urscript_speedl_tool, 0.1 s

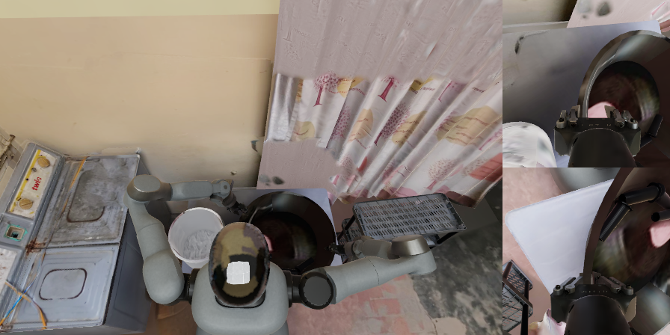R 433 1482 484, -35 89 30, -86 -43 28, 13. L -16 1378 635, 37 93 3, 91 -35 -22, 52. Camera 1560, 2 83 56, 100 -2 0

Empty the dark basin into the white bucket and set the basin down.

speedl(in_tool([0.000, 0.000, 0.000, 0.00, 0.00, 0.00]), a=5) # right
rq_move(255) # right
speedl(in_tool([-0.046, -0.035, 0.047, -0.18, -0.35, 0.14]), a=5) # left
rq_move(122) # left
